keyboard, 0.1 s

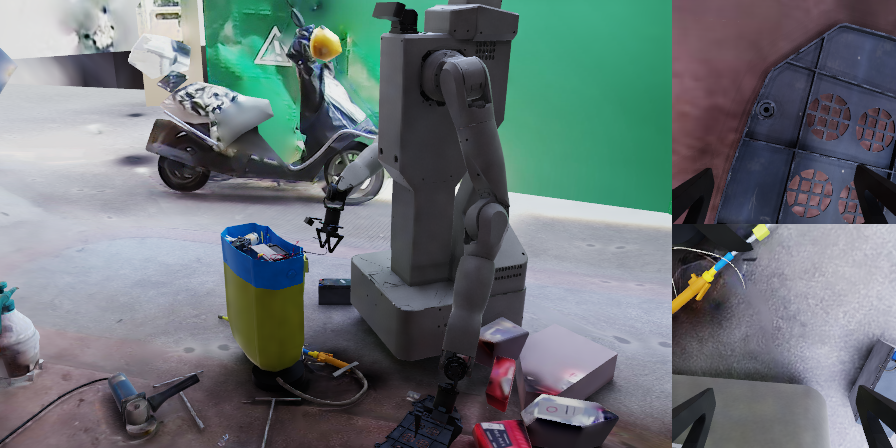R -35 855 2083, -18 95 -26, -34 19 92, 89. L 269 1136 1346, -32 88 -35, -92 -20 34, 88. Camera 1176, 0 34 94, 100 0 0

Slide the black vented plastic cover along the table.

L> d1 s1
